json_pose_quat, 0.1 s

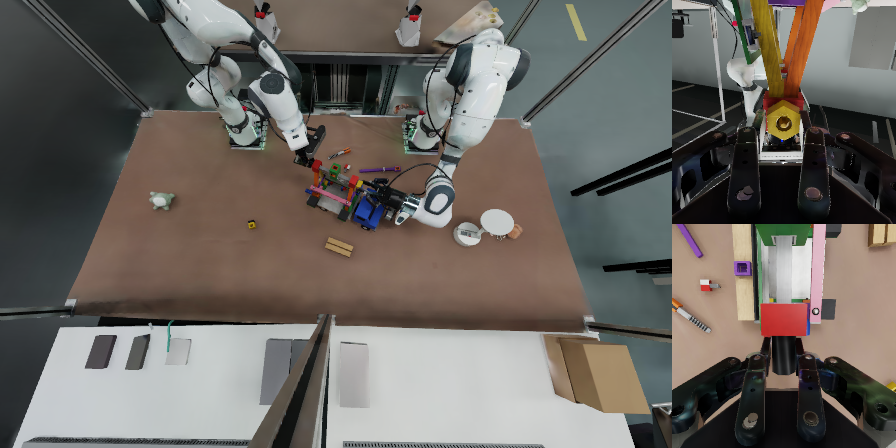R 351 -95 283, 4 18 -98, 91 -42 -4, 24. L 454 129 276, -40 -91 0, 91 -40 -3, 30. Camera 877 25 1053, -31 0 -95, -2 100 0
{"right": {"position": [0.351, -0.095, 0.283], "rotation": [0.066, -0.839, -0.536, -0.068], "gripper": 0.024}, "left": {"position": [0.454, 0.129, 0.276], "rotation": [0.376, 0.585, 0.396, -0.600], "gripper": 0.030}}

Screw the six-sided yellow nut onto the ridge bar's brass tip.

{"right": {"position": [0.351, -0.094, 0.283], "gripper": 0.000}, "left": {"position": [0.455, 0.130, 0.275], "rotation": [0.447, 0.637, 0.313, -0.545], "gripper": 0.000}}
